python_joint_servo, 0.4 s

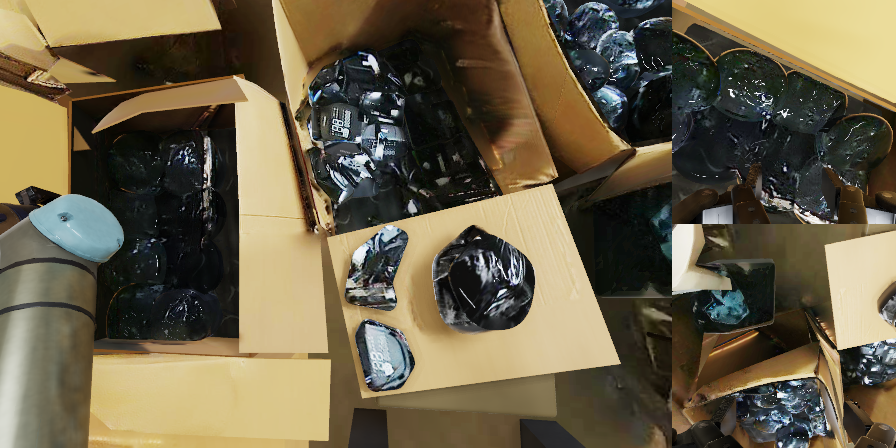R joints 44 -126 111 -96 -70 -40, 378 -285 610, 48 1 -88, 2 100 2, 87. L joints 123 -60 88 -131 -86 97, 514 729 307, 14 17 -97, 88 43 21, 52. Camera 454 196 847, 12 12 -99, 1 -99 -12
right.servo_j([0.769, -2.206, 1.944, -1.679, -1.217, -0.701])
right.gripper.move(0.087)
left.servo_j([2.139, -1.051, 1.544, -2.281, -1.510, 1.700])
left.gripper.move(0.052)

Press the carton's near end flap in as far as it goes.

left.servo_j([2.277, -1.255, 1.920, -2.572, -1.735, 1.318])
left.gripper.move(0.024)
